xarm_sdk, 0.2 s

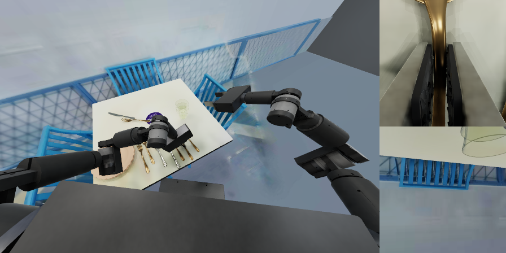R 597 -66 231, 51 68 -53, -80 61 0, 86. L 418 73 17, 16 -22 -96, 59 -76 27, 6. Base. Head 6 54. Camera 152 8 609, 56 6 -82, 10 -99 0
right.set_servo_cartesian([596.6, -66.3, 231.0, 179.8, 58.0, -127.4])
right.set_gripper_position(850)
left.set_servo_cartesian([418.0, 72.8, 16.8, 164.3, 0.5, 37.4])
left.set_gripper_position(60)
base.move(0.0, 0.0, 0.0)
head.move(5.7, 54.4)

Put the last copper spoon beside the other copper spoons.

right.set_servo_cartesian([596.7, -66.4, 231.3, 179.8, 58.0, -127.4])
left.set_servo_cartesian([417.9, 72.8, 16.8, 164.4, 0.6, 37.4])
left.set_gripper_position(246)
